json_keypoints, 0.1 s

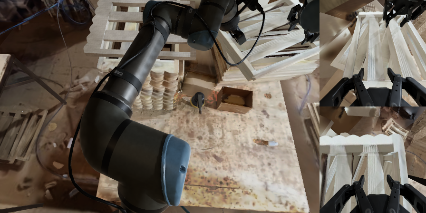R 774 -305 268, 14 -26 -96, -89 -45 0, 72. L 766 -59 269, 26 -52 -81, -89 -45 0, 74. Camera 194 203 829, 40 4 -91, 5 -100 -2
{"right": {"points": [758.1, -273.6, 382.9, 815.7, -284.1, 268.4, 733.2, -325.6, 268.0]}, "left": {"points": [735.4, 3.2, 366.9, 724.3, -80.4, 269.3, 808.7, -38.0, 269.1]}}

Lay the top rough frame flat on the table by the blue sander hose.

{"right": {"points": [758.2, -273.5, 381.0, 816.0, -283.9, 266.5, 732.8, -325.8, 266.2]}, "left": {"points": [735.2, 3.3, 366.0, 723.9, -80.3, 268.5, 808.4, -37.8, 268.2]}}
